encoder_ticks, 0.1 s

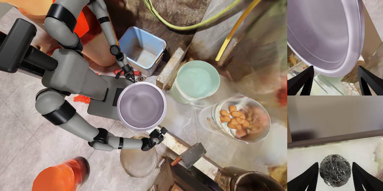R joints -30 28 -33 -52 -3 18 -56, 500 -259 170, 10 40 -91, 84 -53 -14, 47. L joints -68 79 -115 -130 -56 11 -5, 252 115 361, 44 -49 -75, -33 70 -64, 61. Camera 465 -149 1063, -16 21 -97, 98 17 -12
1703,2369,1670,1453,2017,2254,1409,47,1278,2950,735,564,1414,2177,1986,61

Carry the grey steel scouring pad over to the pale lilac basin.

1705,2372,1669,1450,2020,2253,1409,3,1278,2950,735,564,1414,2177,1986,63
